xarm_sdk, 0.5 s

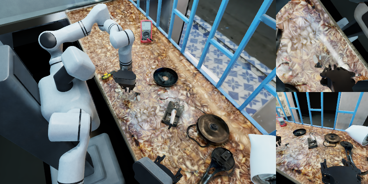R 238 -418 138, 74 30 -60, 39 -92 2, 62. L 269 28 28, 0 0 -100, -82 58 0, 15. Camera 72 -502 754, 27 54 -80, 90 -44 0
right.set_servo_cartesian([238.2, -417.9, 138.4, 178.0, -53.4, 24.8])
right.set_gripper_position(850)
left.set_servo_cartesian([269.4, 28.3, 28.1, -179.8, 0.2, -125.4])
left.set_gripper_position(212)

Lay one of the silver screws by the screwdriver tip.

left.set_servo_cartesian([266.7, 25.6, 12.7, -179.8, 0.2, -124.4])
left.set_gripper_position(202)
